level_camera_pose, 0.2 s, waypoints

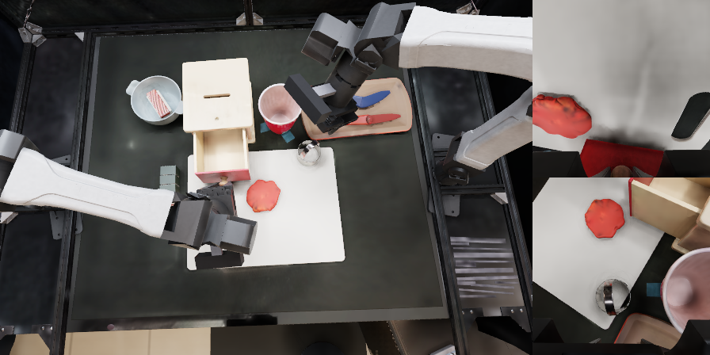R 123 632 279, -34 88 -32, -56 9 83, 43. L -101 677 151, 13 92 37, -98 17 -8, 22. Camera 735, -1 97 24, 100 1 0
R531658320466588468444509583043 L475669288513592537402517492022

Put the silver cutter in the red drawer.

R528655315461585464434502576042 L475669287512593535402516492000
